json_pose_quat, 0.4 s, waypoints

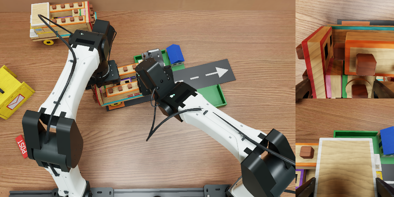R 385 17 161, 70 15 -70, 23 -97 2, 63. L 357 176 143, 0 4 -100, 23 -97 -4, 63. Camera 31 40 899, 34 -1 -94, -2 -100 0
{"right": {"position": [0.385, 0.017, 0.161], "rotation": [0.036, -0.915, -0.113, -0.385], "gripper": 0.063}, "left": {"position": [0.357, 0.176, 0.143], "rotation": [0.021, -0.993, -0.115, -0.004], "gripper": 0.063}}

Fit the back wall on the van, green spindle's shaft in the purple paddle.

{"right": {"position": [0.384, 0.019, 0.160], "rotation": [0.045, -0.917, -0.107, -0.382], "gripper": 0.022}, "left": {"position": [0.366, 0.164, 0.146], "rotation": [0.005, -0.994, -0.112, -0.002], "gripper": 0.023}}
